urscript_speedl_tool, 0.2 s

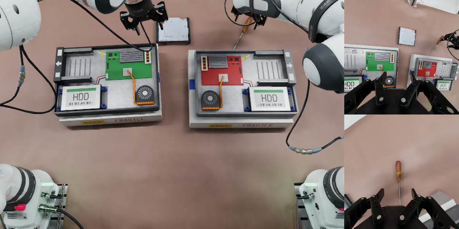R 313 963 782, 3 100 2, 87 -1 -49, 83. L -76 751 587, 19 98 4, 97 -19 12, 75. Camera 1042, 0 94 35, 100 0 0

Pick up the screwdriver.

speedl(in_tool([-0.002, 0.000, 0.087, -0.01, 0.01, 0.01]), a=5) # right
rq_move(13) # right
speedl(in_tool([-0.085, 0.001, -0.051, 0.27, -0.08, -0.01]), a=5) # left
rq_move(38) # left
